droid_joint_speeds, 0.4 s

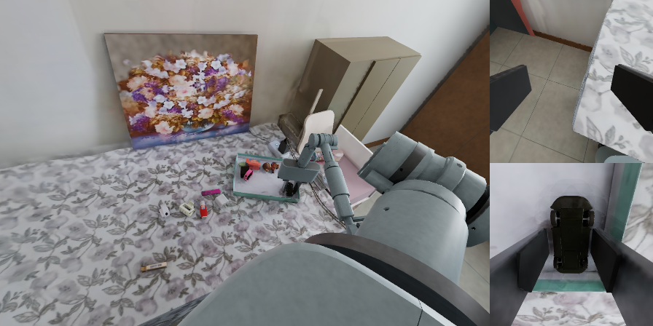R joints 103 -62 -49 -78 20 99 8, 288 -725 27, -1 0 -100, -76 -65 0, 46. L joints -85 -89 105 -118 14 60 -15, 526 399 109, 69 0 -73, 0 -100 0, 88. Base. Head -48 52. Camera 106 -43 862, 37 -56 -74, -72 -67 15

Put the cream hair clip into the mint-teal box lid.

[0.00, 0.02, 0.01, -0.15, 0.01, 0.16, 0.05, 0.50, 0.00, 0.00, 0.00, 0.00, 0.00, 0.00, 0.00, 0.01, 0.000, 0.000, 0.000, 0.00, 0.00]
